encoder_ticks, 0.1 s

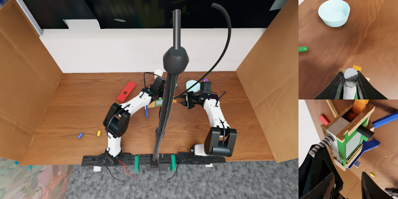R joints -6 79 61 -44 -46 73, 324 -168 209, 41 68 -60, -75 -12 -65, 27. L joints -40 108 84 -15 18 13, 380 -129 198, 38 -71 -59, -88 -48 0, 12. Camera -184 42 995, 55 -2 -84, -2 -100 1
1983,2942,2744,1548,1522,2881,27,1593,3272,3008,1873,2257,2195,12

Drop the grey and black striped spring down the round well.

1983,2942,2744,1548,1522,2881,27,1592,3272,2993,1889,2253,2198,0
